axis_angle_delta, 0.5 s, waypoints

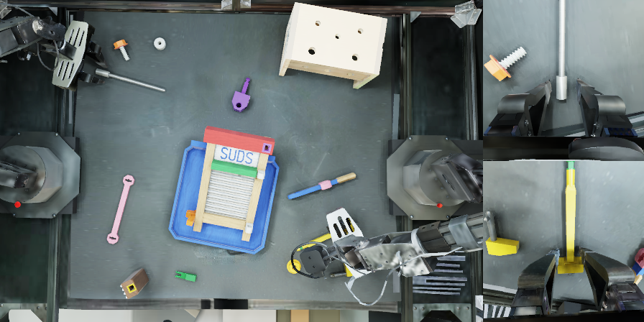R -136 -259 15, 2 -3 -100, 91 40 0, 28. L 252 330 17, -7 -23 -97, -97 25 1, 31. Camera -4 -1 859, 5 -2 -100, 1 -100 2

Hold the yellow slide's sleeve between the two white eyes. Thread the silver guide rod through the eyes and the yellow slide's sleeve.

right position: 0.1 0.1 0.0; rotation: 0.51 -0.84 0.17 0.3; gripper: 0.0
left position: -0.1 -0.1 0.0; rotation: -0.37 -0.26 -0.89 0.7; gripper: 0.0
